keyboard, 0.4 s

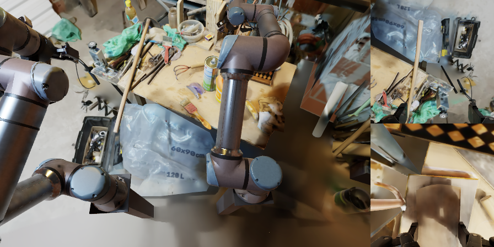R 242 913 1027, -1 100 -1, -21 -1 -98, 60. L -429 536 528, -3 88 47, -100 -1 -6, 87. Camera 962, -2 89 46, 100 2 0

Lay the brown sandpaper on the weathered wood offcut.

R> x40
